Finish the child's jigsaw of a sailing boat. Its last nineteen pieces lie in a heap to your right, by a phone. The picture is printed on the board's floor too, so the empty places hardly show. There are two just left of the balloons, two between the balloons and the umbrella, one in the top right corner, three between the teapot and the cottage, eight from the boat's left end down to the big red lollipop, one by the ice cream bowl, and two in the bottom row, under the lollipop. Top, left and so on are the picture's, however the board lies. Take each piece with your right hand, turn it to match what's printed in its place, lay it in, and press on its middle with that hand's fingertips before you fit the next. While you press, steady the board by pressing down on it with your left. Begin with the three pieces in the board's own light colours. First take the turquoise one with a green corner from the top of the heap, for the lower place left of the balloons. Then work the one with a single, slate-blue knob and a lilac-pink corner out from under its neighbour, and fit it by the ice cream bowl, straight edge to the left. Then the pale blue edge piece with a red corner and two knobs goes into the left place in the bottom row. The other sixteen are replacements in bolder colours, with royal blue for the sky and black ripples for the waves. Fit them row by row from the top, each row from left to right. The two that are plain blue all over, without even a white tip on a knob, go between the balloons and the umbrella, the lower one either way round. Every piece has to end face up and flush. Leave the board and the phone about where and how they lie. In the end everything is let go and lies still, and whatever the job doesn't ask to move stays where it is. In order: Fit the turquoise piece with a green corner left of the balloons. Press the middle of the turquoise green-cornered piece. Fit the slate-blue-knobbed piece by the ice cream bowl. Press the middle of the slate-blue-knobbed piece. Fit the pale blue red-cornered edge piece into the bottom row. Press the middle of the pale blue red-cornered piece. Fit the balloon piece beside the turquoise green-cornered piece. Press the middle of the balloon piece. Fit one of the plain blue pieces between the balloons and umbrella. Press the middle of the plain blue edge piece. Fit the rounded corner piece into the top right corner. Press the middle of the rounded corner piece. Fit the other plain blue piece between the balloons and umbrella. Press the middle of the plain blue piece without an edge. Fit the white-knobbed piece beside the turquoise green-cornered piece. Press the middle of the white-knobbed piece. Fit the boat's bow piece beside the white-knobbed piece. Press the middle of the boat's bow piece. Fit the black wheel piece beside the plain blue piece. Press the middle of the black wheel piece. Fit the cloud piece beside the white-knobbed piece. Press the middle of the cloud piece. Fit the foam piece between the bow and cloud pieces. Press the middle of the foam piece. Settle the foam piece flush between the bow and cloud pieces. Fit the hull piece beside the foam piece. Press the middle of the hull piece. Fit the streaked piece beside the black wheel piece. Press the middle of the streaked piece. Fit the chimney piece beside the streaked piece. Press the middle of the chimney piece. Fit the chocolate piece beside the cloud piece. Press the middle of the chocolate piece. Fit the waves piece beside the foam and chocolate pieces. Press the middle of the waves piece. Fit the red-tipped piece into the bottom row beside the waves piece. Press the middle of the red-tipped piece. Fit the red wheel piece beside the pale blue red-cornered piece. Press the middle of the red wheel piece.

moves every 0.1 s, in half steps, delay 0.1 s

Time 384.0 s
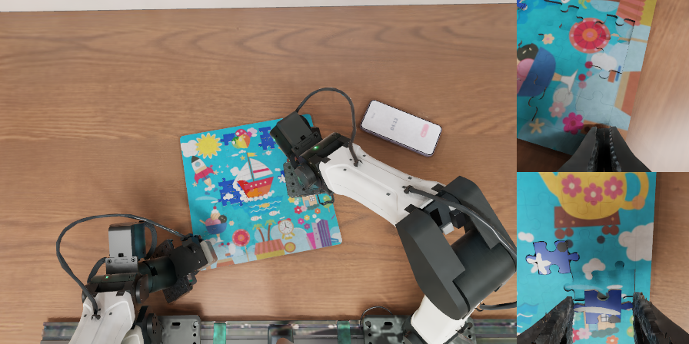C571 R524715319503598520599494515041 L472719277560575528544499410000

R484520505 L488522479488498511500
R487520500 L488522479488498511500
R488520498 L488522479488498511500
R491518497 L488522479488498511500
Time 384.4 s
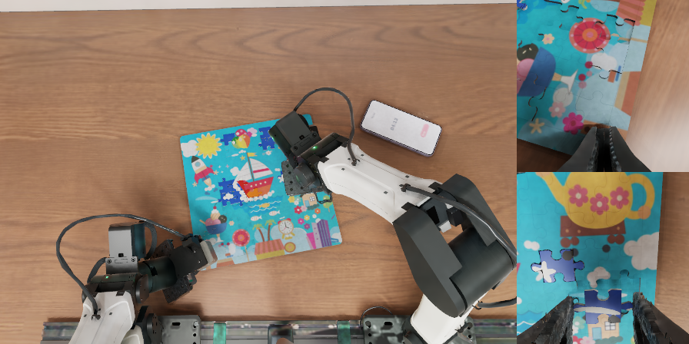C571 R524715320501598521599495515041 L472719277560575528544499410000

R489516496 L488522479488498511500
R489516496 L488522479488498511500
R490516499 L488522479488498511500
R492514499 L488522479488498511500
R494506500 L488522479488498511500
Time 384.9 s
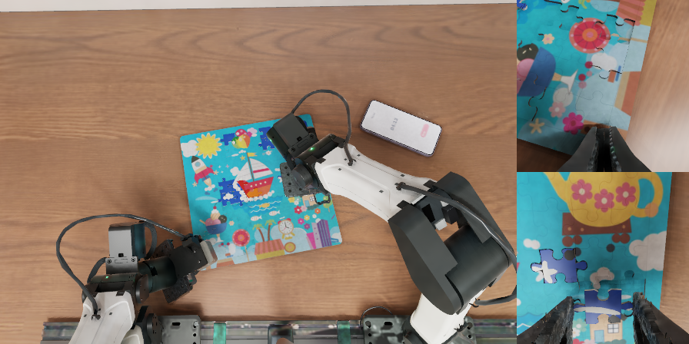C571 R523717320502598520599495516041 L472719277560575528544499410000

R495500503 L488522479488498511500
R495498503 L488522479488498511500
R497498503 L488522479488498511500
R499498504 L488522479488498511500
R499498504 L488522479488498511500
L488522479488498511500
L488522479488498511500
L488522479488498511500
L488522479488498511500
L488522479488498511500
L488522479488498511500
R498504499 L488522479488498511500
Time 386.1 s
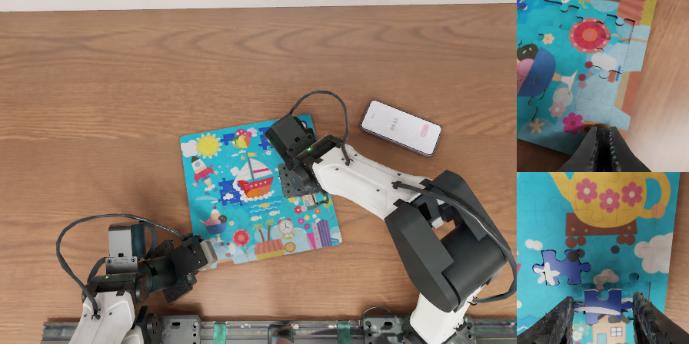C571 R522718320502598520598495517041 L472719277560575528544499410000

R499508497 L488522479488498511500
R499510496 L488522479488498511500
R500510494 L488522479488498511500
R501512492 L488522479488498511500
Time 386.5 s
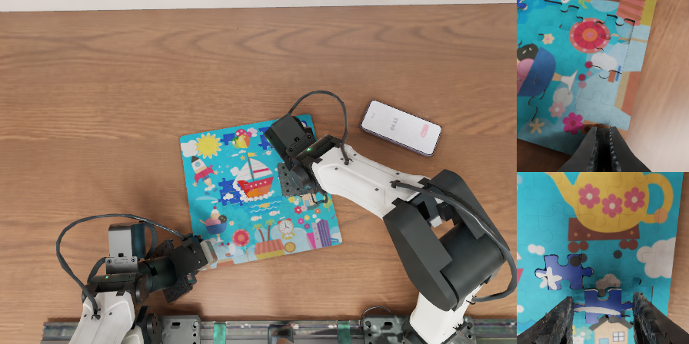C571 R522718321501598521598495517041 L472719277560575528544499410000

R501512490 L488522479488498511500
R503510491 L488522479488498511500
R503508491 L488522479488498511500
R505508491 L488522479488498511500
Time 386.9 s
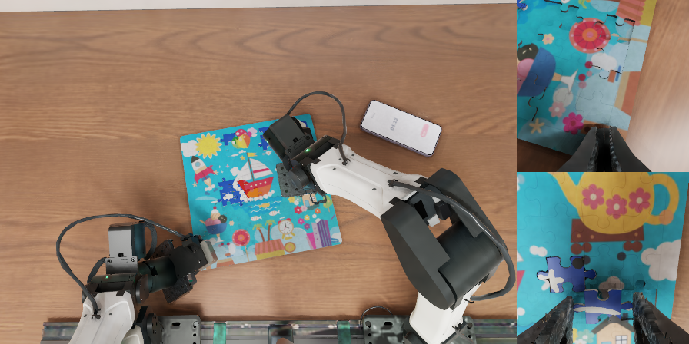C571 R521719321501598521598495518041 L472719277560575528544499410000

R505506491 L488522479488498511500
R505506491 L488522479490498511500
R505506491 L488522479488498511500
R505506491 L488522479488498511500
R507506492 L488522479488498511500
R507506492 L488522479488498511500
R507506492 L488522479488498511500
R506504496 L488522479488498511500
R503502497 L488522479488498511500
L488522479488498511500
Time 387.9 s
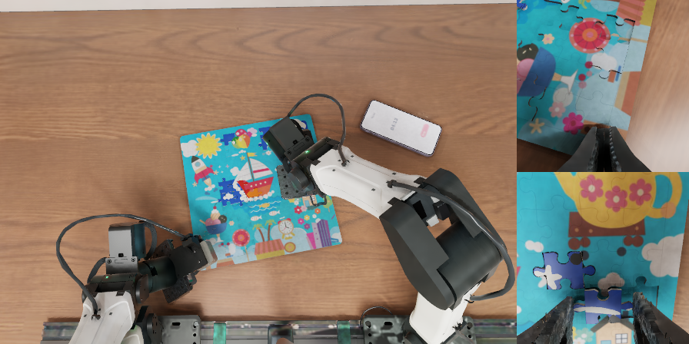C571 R521719320501598520598495517041 L472719277560575528544499410000

L488522479488498511500
L488522479488498511500
L488522479488498511500
L488522479488498511500
L488522479488498511500
L488522479488498511500
L488522479488498511500
L488522479488498511500
L488522479488498511500
L488522479488498511500
L488522479488498511500
L488522479488498511500
L488522479488498511500
L488522479488498511500
L488522479488498511500
L488522479488498511500
L488522479488498511500
L488522479488498511500
L488522479488498511500
L488522479488498511500
L488522479488498511500
R500500500500500500509 L488522479488498511500
R500500500500500500509 L488522479488498511500
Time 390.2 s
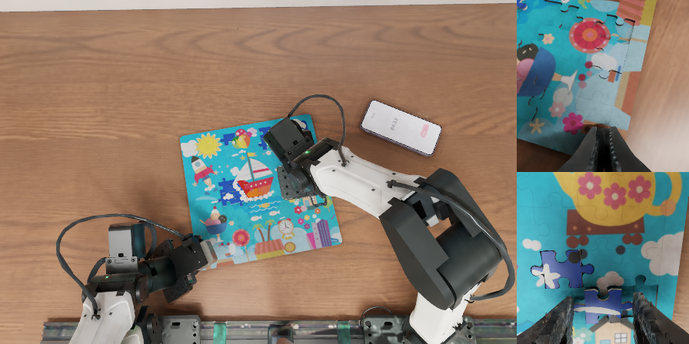C571 R522720320502598520598495517042 L472719277560575528544499410000

R497494501501500503505 L488522479488498511500
R495490503 L488522479488498511500
R492490504 L488522479488498511500
R489488507 L488522479488498511500
R489490507 L488522479489498509500
R491488508 L488522479488498511500
R491490508 L488522479488498511500
R491488508 L488522479488498511500
R491488508 L488522479488498511500
R491488508 L488522479488498511500
R491488508 L488522479488498511500
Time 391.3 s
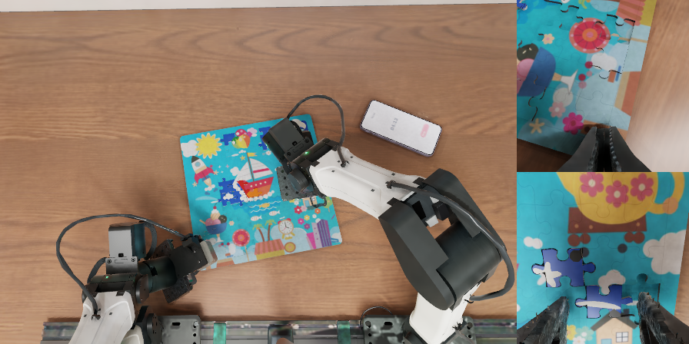C571 R522720319502598520598495517049 L472719277560575528544499410000

R491488509 L488522479488498511500
R491490508 L488522479488498511500
R494494504 L488522479488498511500
R497498501 L488522479488498511500
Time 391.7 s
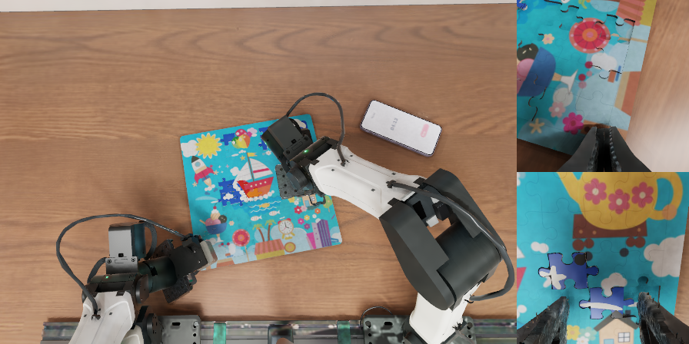C571 R521719320501598521598495517049 L472719277560575528544499410000

L488522479488498511500
L488522479488498511500
R499498502500500500460 L488522479488498511500
R499500502500500500460 L488522479488498511500
R500502500500500500473 L488522479488498511500
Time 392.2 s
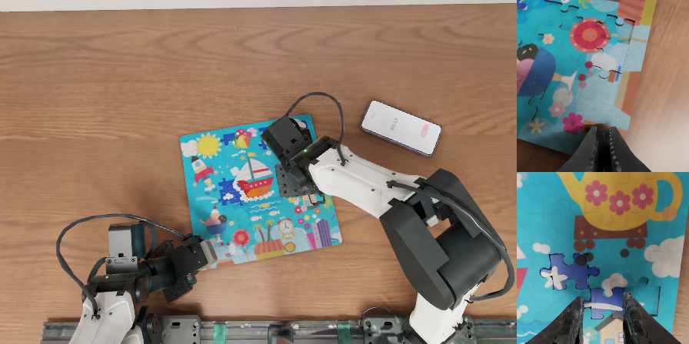C571 R521718320501598521598495517018 L472719277560575528544499410000

R501506498498500499492 L488522479488498511500
R503510497 L488522479488498511500
R504514495497500497500 L488522479488498511500
R506518494495500496500 L488522479488498511500
R507522492495500496500 L488522479488498511500
R508528490494500494500 L488522479488498511500
R510534489492500493500 L488522479489498509500
R510534489492500493500 L488522479488498511500
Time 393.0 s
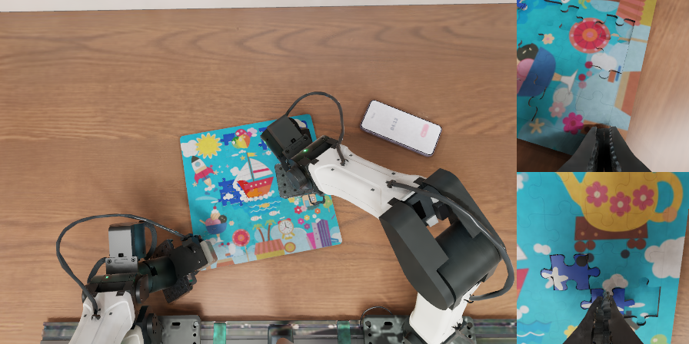C571 R521719320501598521598495517000 L472719277560575528544499410000

R510532489492500493500 L488522479488498511500
R510530489492500493500 L488522479488498511500
R509528491494500494500 L488522479488498511500
R509528491494500494500 L488522479488498511500
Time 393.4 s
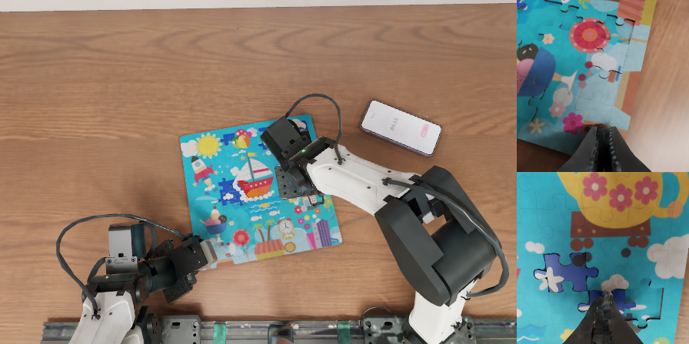C571 R521720320502598519598494517000 L472719277560575528544499410000

R509528491493500496500 L488522479490498511500
R509528491493500496500 L488522479488498511500
R509528491494500494500 L488522479488498511500
R509528491494500494500 L488522479488498511500
R509526491493500496500 L488522479488498511500
R510526489493500496500 L488522479488498511500
R510526489493500496500 L488522479488498511500
R510526489493500496500 L488522479488498511500
R510526489493500496500 L488522479488498511500
R510526489493500496500 L488522479488498511500
R510526489493500496500 L488522479488498511500
R504508495498500499500 L488522479488498511500
R497492503502500501500 L488522479488498511500
R494476506507500504500 L488522479488498511500
R490460511510500508500 L488522479488498511500
R489452513511500510500 L488522479488498511500
R486442516515500511500 L488522479490498511500
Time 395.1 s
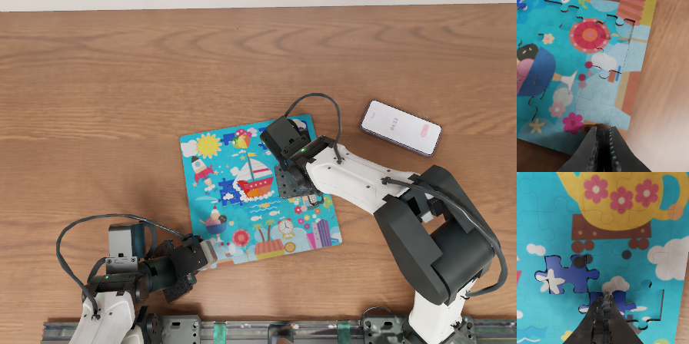C571 R521720320502598520598494517000 L472719277560575528544499410000

R509438509511508510536 L488522479488498511500
R533438502508516507536 L488522479488498511500
R561446493505520504521 L488522479488498511500
R582456487504522501500 L488522479488498511500
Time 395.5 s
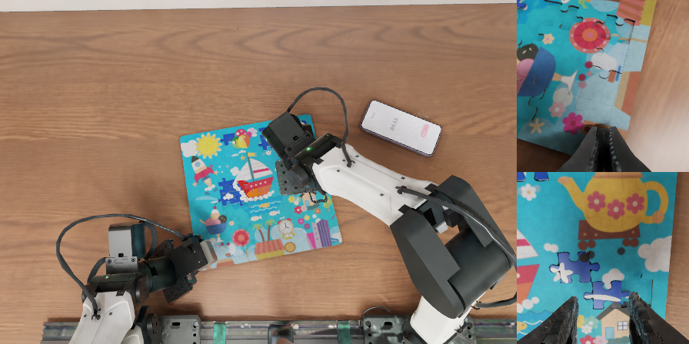C571 R521713321500597523599497515035 L472719277560575528544499410000

R595470481502520501500 L488522479488498511500
R598478478501520498500 L488522479488498511500
R599484476499518497500 L488522479488498511500
R595486475499516497500 L488522479488498511500
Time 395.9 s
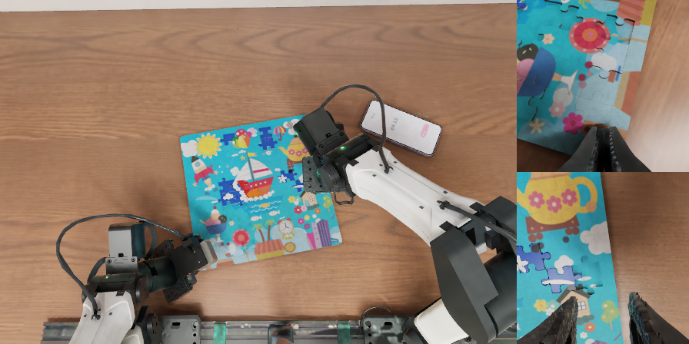C571 R534709319502597524600497503036 L472719277560575528544499410000

R595490473499514497500 L488522479488498511500
R596492471498514499500 L488522479488498511500
R592496470498512499500 L488522479488498511500
R590500469498512499500 L488522479488498511500
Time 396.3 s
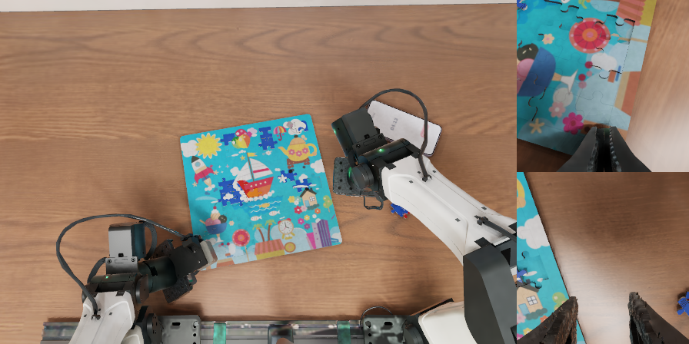C571 R549707317505597522600497491036 L472719277560575528544499410000

R590504469498510499500 L488522479489498509500
R589506468498510499500 L488522479488498511500
R586510470498510499500 L488522479488498511500
R585512471498510499500 L488522479488498511500
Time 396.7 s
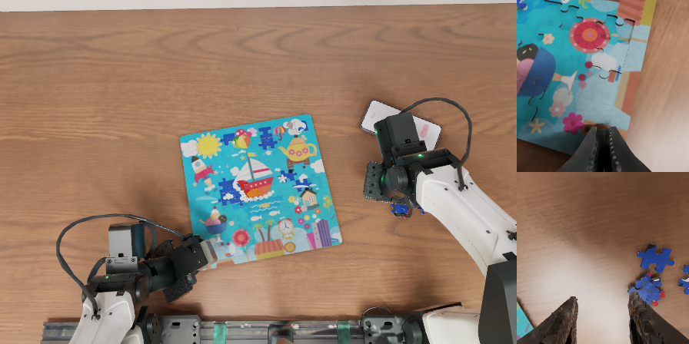C571 R563708313508598520598496481036 L472719277560575528544499410000

R583514473500508500500 L488522479488498511500
R574520474500508500500 L488522479488498511500
R559522475500506500500 L488522479488498511500
R547522478500504500500 L488522479488498511500
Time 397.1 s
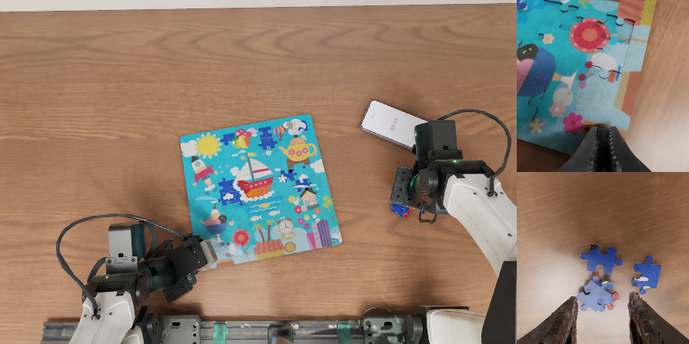C571 R577711311510598518596496473036 L472719277560575528544499410000

R539520477498504499500 L488522479488498511500
R528516480 L488522479488498511500
R521520480496504499500 L488522479488498511500
R517524480496506501500 L488522479488498511500
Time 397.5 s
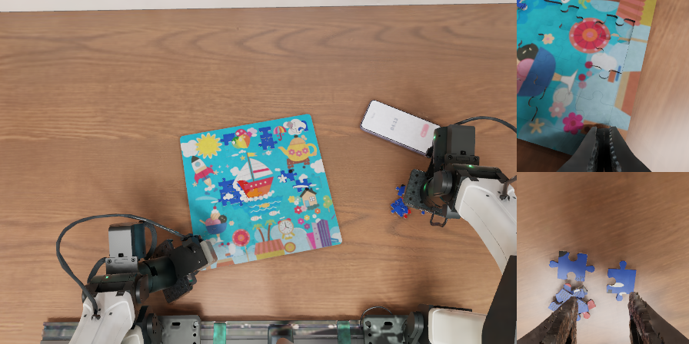C571 R582712310511598519595495469036 L472719277560575528544499410000

R516528478496510501500 L488522479488498511500
R516528478494512500500 L488522479488498511500
R513522479496508501500 L488522479488498511500
R511522478496508501500 L488522479488498511500
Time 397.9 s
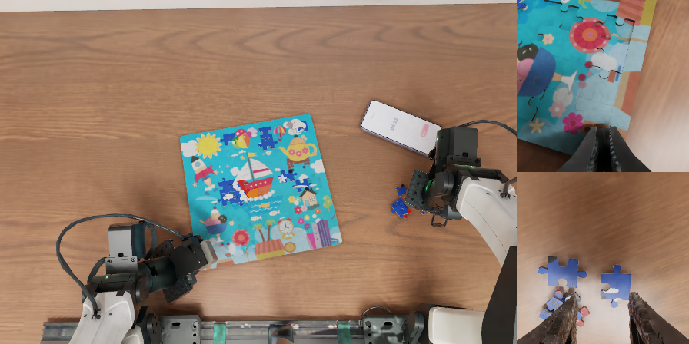C571 R584715310511598518594495466036 L472719277560575528544499410000

R509522480496506499500 L488522479488498511500
R507524479 L488522479488498511500
R507522479 L488522479488498511500
R507518479 L488522479488498511500
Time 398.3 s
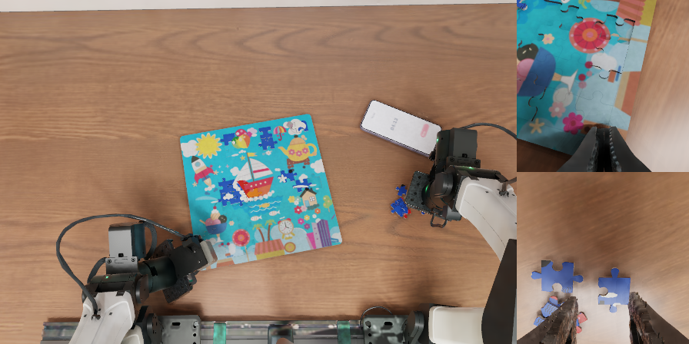C571 R584716309511598517594496465036 L472719277560575528544499410000

R506514481 L488522479488498511500
R506512481 L488522479488498511500
R506512481 L488522479488498511500
R506512481 L488522479488498511500
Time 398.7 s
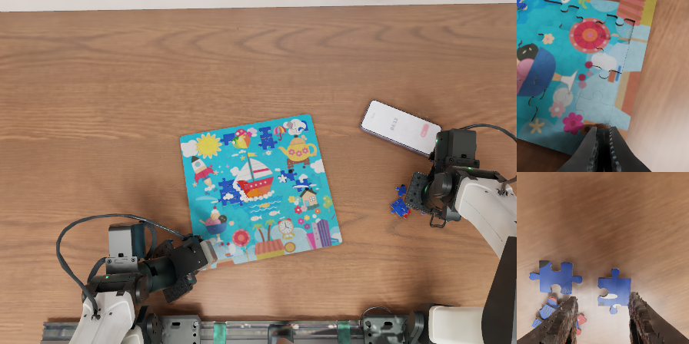C571 R584717309511598517593495465036 L472719277560575528544499410000

R507508485 L488522479488498511500
R507502492 L488522479488498511500
R505500497 L488522479488498511500
L488522479488498511500
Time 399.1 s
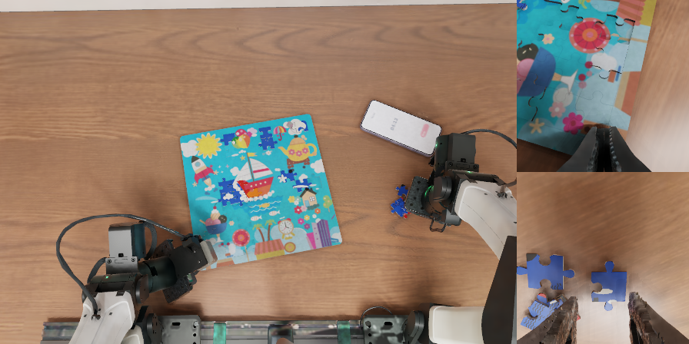C571 R585719307512598515593494464036 L472719277560575528544499410000

L488522479488498511500
L488522479488498511500
L488522479488498511500
L488522479488498511500
R502504501 L488522479488498511500
R503510499 L488522479488498511500
R503512497500502500500 L488522479488498511500
